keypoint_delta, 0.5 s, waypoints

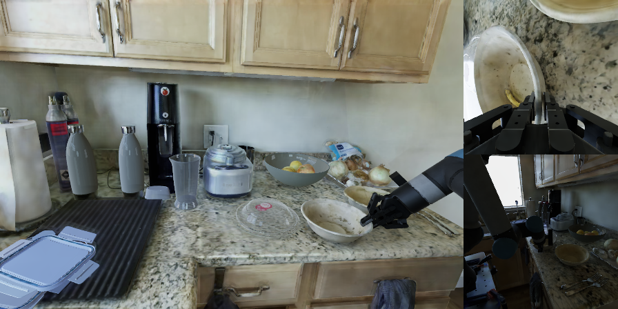R 429 377 592, -60 77 20, 75 64 -20, 11. Camera 431, 1 29 96, 100 -5 0

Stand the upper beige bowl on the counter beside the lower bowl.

R500502499496497500503502498
